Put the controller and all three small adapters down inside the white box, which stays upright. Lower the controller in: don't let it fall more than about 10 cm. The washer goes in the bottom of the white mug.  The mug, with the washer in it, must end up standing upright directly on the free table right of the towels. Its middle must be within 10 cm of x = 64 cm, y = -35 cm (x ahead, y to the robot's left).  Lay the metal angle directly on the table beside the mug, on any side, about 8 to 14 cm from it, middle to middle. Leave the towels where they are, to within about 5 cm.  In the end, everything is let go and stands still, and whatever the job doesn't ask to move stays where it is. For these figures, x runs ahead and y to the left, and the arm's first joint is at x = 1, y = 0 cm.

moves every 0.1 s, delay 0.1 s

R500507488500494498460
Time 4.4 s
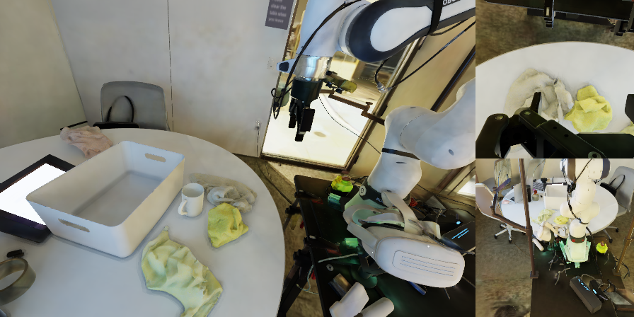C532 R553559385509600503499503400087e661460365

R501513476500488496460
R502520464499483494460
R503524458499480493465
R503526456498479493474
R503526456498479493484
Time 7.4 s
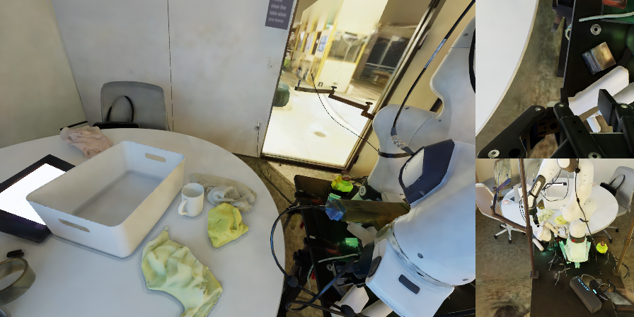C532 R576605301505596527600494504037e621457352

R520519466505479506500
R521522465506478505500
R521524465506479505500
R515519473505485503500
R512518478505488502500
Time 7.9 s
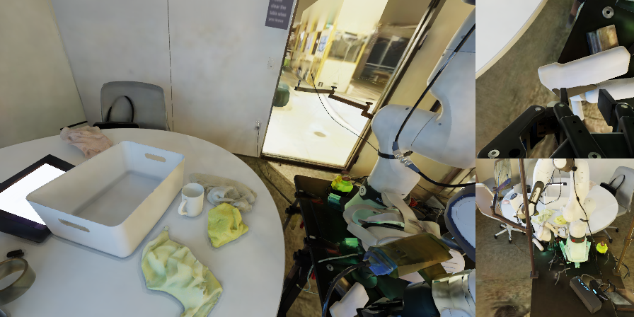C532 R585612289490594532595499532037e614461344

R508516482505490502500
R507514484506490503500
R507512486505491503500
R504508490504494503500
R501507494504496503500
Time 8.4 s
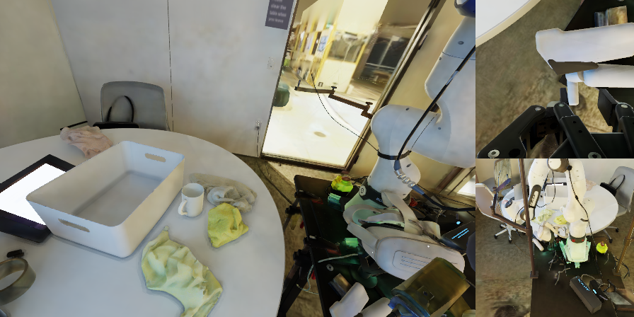C532 R589618284485593535590498544037e608465337

R499506496503497503500
R498507497503498503500
R498508498503498503500
R498508498503498503500
R498508498503498503500
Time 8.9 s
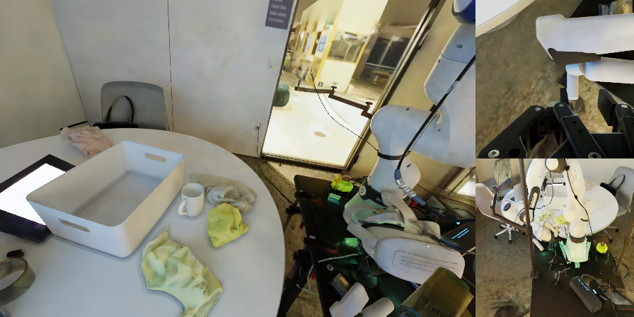C532 R590621282484592536588498547037e606467334

R498506498503498503500
R497503499502499503500
R496501500502499503500
R495499500502500503500
R494498501502500503500
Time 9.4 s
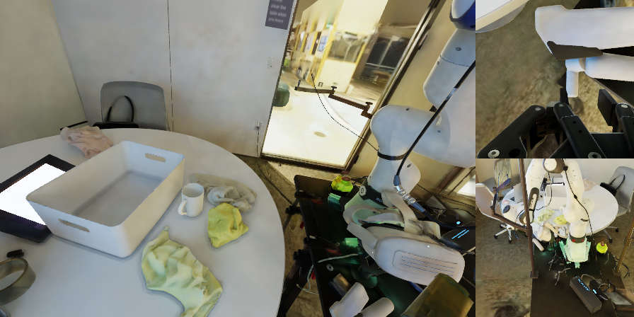C532 R591623282483592536588497548037e604469332

R495498501501500503500
R496499500
R498499501
hold
hold
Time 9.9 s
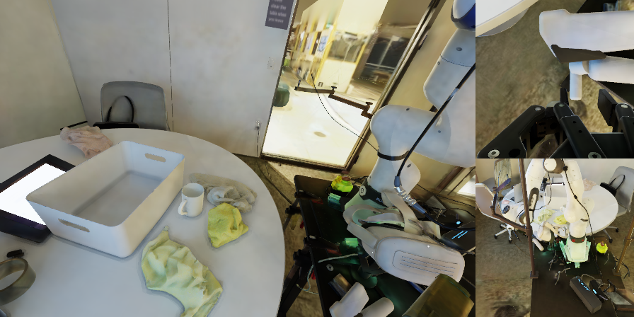C532 R589622282481591537588499548037e605469332

hold
hold
R498508503
R497515505500501500500
R497520506
R499522505
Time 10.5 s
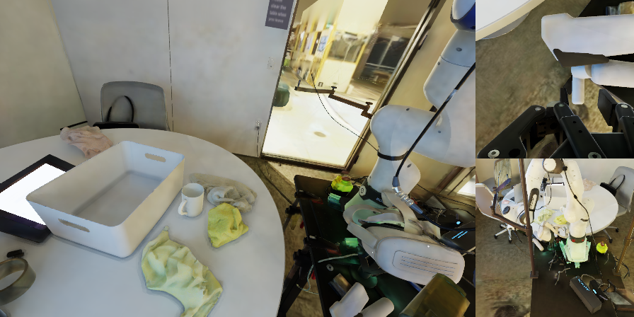C532 R588624284479590539588500548037e604470331

R501521501498501498500
R503519498498501497500
R503515496497501498500
R503514496497500498500
R503513496497500498500
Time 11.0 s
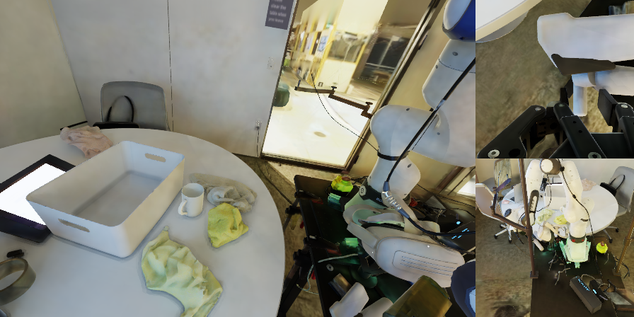C532 R587630286480590539588499547037e600473328

R503511497498500498500
R503511497498500498500
R503510497498500498500
R504509497497500498500
R504507497497500498500
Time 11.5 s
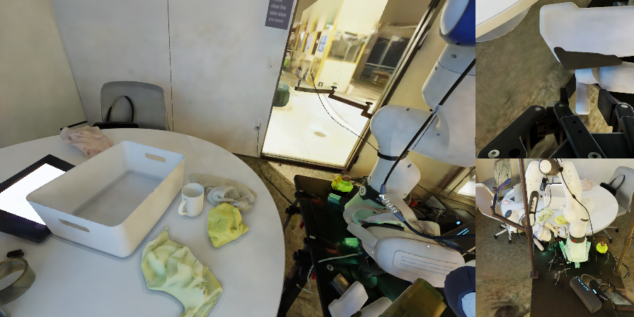C532 R587632286480590539588498547037e599475327

R504506497497500498500
R504504497
R504504497
R503503498
R503502500
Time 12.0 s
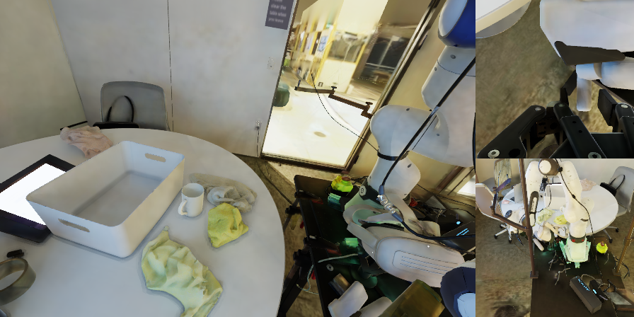C532 R587633285481591538588498547037e599475327

R502501501
R501500502
R501500502
R500499502
hold
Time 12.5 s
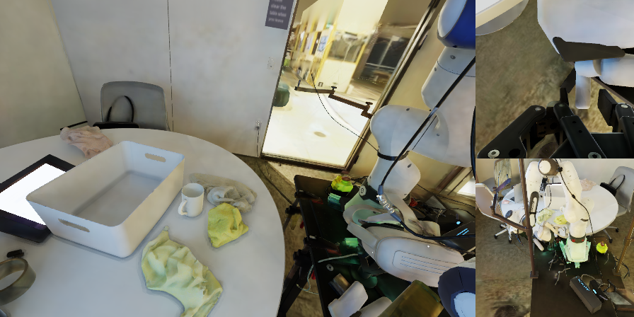C532 R588634285482591537588498547037e599475327

hold
hold
hold
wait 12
R501500500500500500462
R501500499500500500462
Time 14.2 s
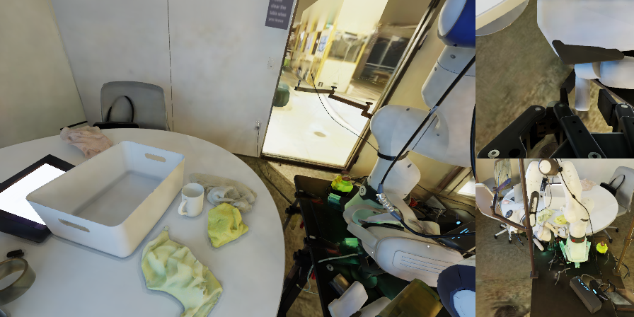C532 R588633285482591537588498547034e599475327

R501500499500500500466
R500500499500500500476
R500500499500500500484
R500500499500500500484
R500500499500500500484
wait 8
R497491495
R494482491500501499490
R486477489498501498490
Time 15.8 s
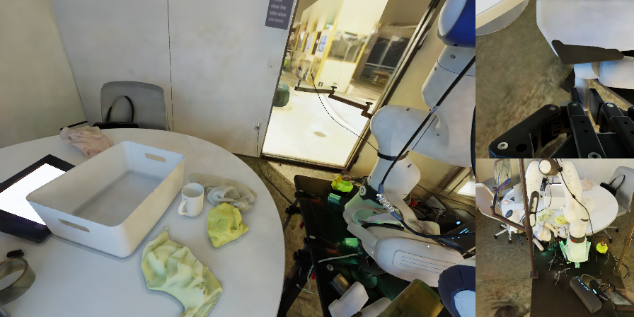C532 R587632284482592536588499547016e599474328

R480474491498502496490
R470475495496502494490
R463476497494502493490
R459478497492501492490
R459478498491501492490
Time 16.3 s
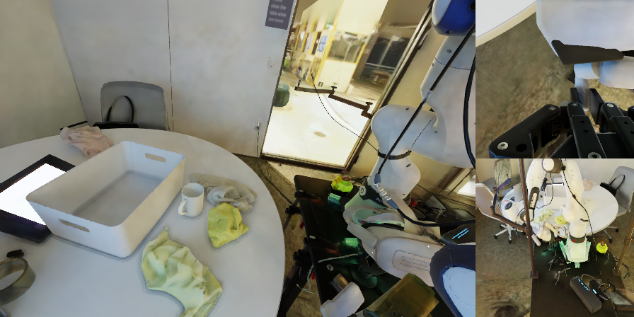C532 R576624280486595530590499544016e599471334

R460477498491500492490
R462476497490500493490
R457470501491498493490
R451465506492497494490
R448461514494495494490
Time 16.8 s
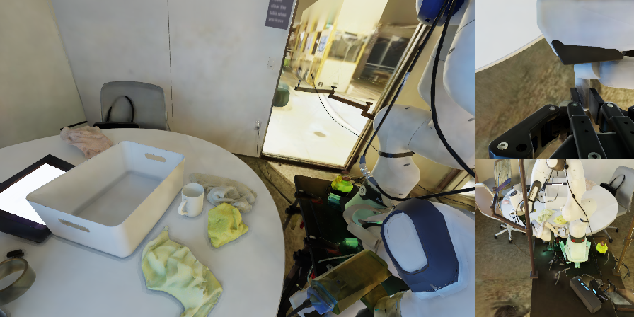C532 R558616281494598519590498544016e598467343

R447459519496494495490
R450459525499492495490
R454458529502491495490
R461462528504491494490
R467466525505492494490
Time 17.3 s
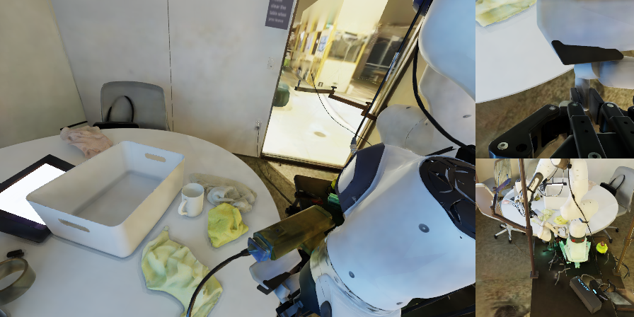C532 R536602291495598516586496551016e600464351

R472471521504492494490
R472475520504492494490
R471476521505491494490
R469477521505491494490
R466478521505490494490
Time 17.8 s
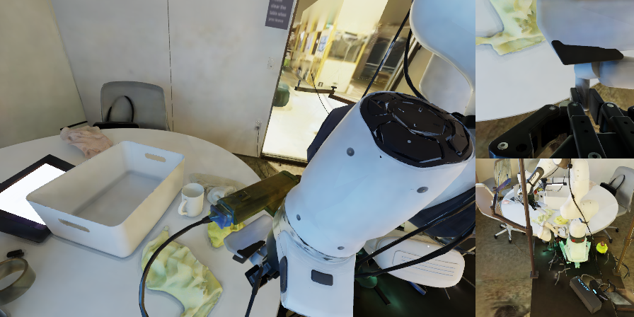C532 R524592300495597522581490558016e601463354

R463480522506490494490
R463483522506489494490
R460486521507489494490
R458489521507488494490
R458491520508488494490
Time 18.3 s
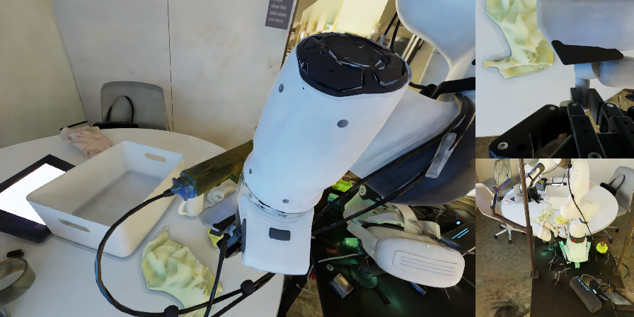C532 R511584310495596529573484566016e598464355

R457492519508487493490
R456493519508487492490
R456494518508487492490
R455495519508488492490
R454497520508488492490
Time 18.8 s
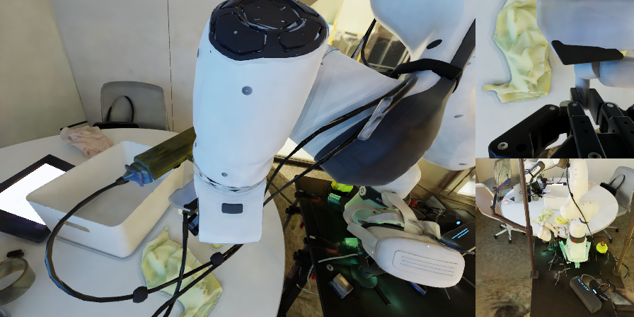C532 R496579318494592538562474574016e590468355

R454498520508487492490
R453500520506488492490
R453502520505488492490
R453504520504489493490
R452507521503489493490
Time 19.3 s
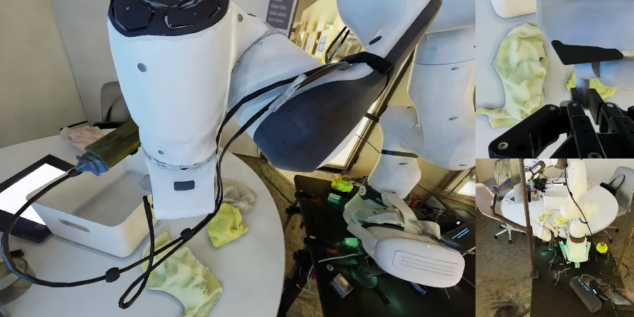C532 R480576326492590543550466580016e582474356

R453510521501490494490
R453512521500491494490
R454516520497492496490
R453519519495492497490
R453522518493492498490
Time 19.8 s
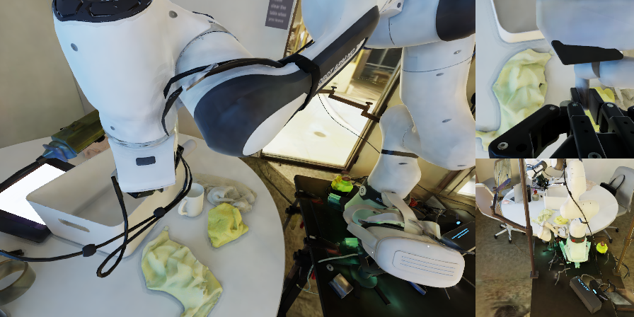C532 R464577335490591541542466584016e574481358

R453526518490493499490
R453530516487494500490
R455532515485495501490
R459537512482496501490
R461540509481496501490
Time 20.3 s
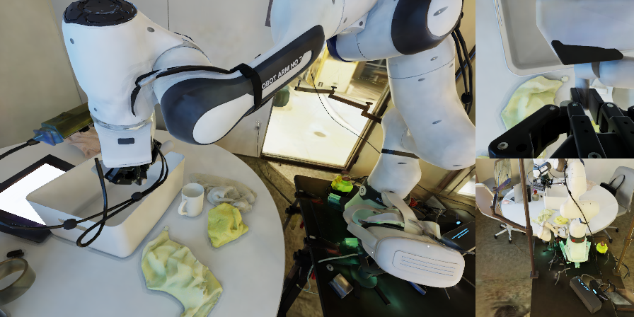C532 R447583344484594529539479590016e567488364

R463541507480497501490
R466545504481497501490
R468548503482497501490
R469550501483497501490
R472553499485497500490
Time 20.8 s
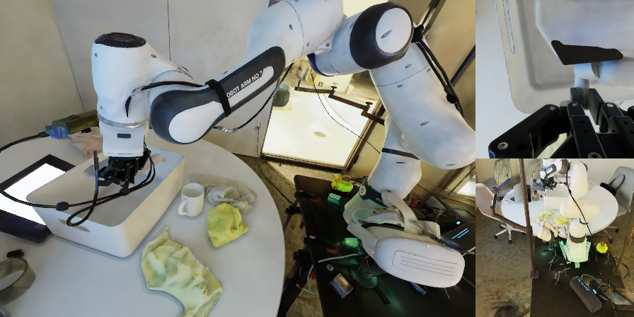C532 R436596350479597510538499593016e561498372

R473555498486498500490
R475556497487498500490
R477558496488498500490
R480559495490498500490
R482558495491498501490
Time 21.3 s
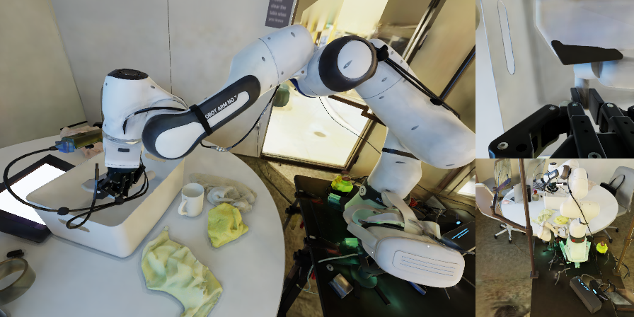C532 R428612352478597499538510592016e555513375

R485556494492498500490
R488552493493498500490
R490546493494498500490
R491540492495498500490
R493532491496498500490
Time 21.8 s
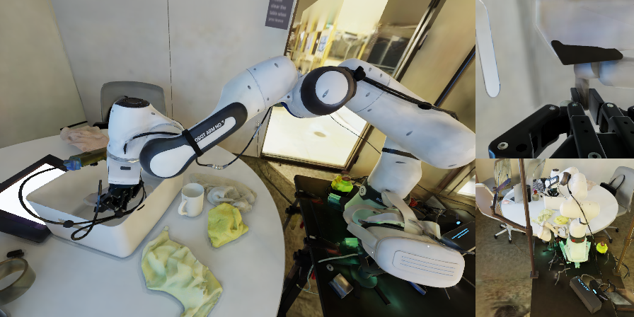C532 R425627353477597493538515591016e552526376

R495528490497497500490
R497526489497497500490
R498525490498497499490
R499525491498498499490
R500523491498498499490
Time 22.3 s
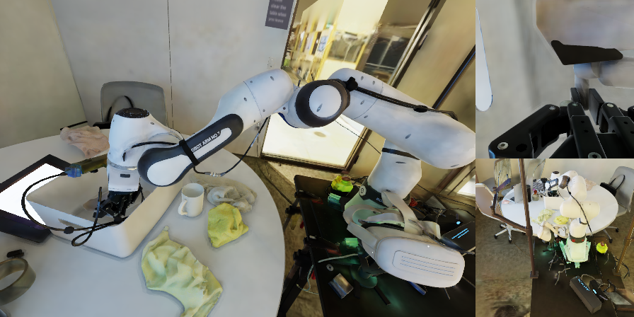C532 R423632353476597493537516591016e551533374

R501523492498498499490
R501523492498497498490
R502522492498497498490
R503520492498497498490e500523495
R504518492498498498490
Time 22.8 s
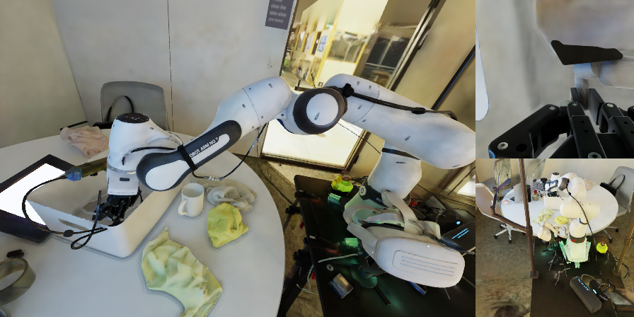C532 R422634352475596492537518591016e551537373

R505516494499498498490
R506516497500498497490
R506516499500498497490
R505514499500498498490
R503510498
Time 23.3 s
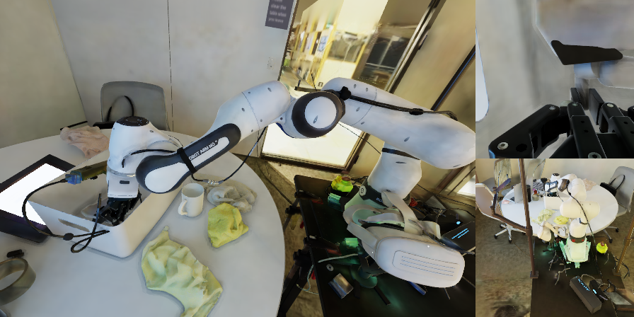C532 R423637351476597490537519591016e551539373

R502505498
R501502498
R501502498
R501502499
R501501499
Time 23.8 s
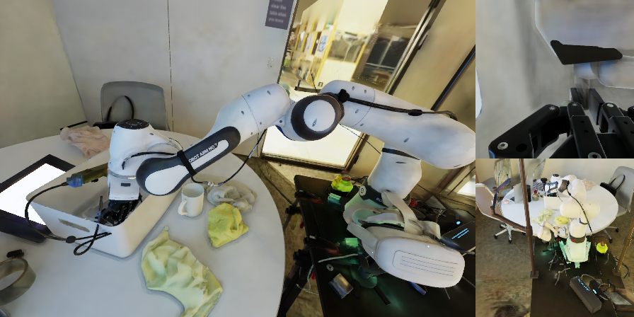C532 R423638351477597490536518592016e551541373

hold
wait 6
R501501499500500500540
R501501499500500500540
R501501499500500500540
R500499501500500500540
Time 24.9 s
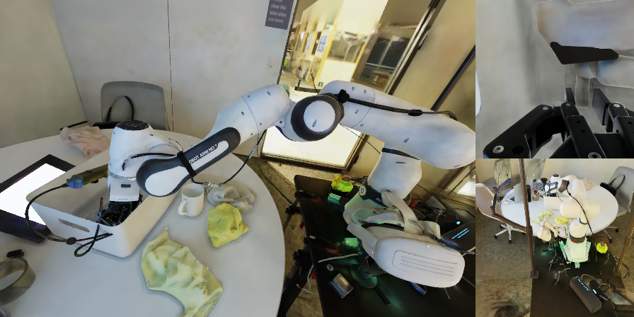C532 R423639350477597490535518592036e551541373

R499497502500500500532
R498497502500500500523
R498497502500500500514
R498497502
R499497502
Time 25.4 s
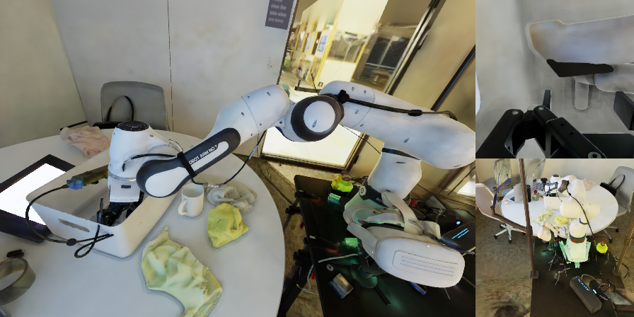C532 R423639350477597490535518592069e551541372

R499498501
hold
hold
hold
hold
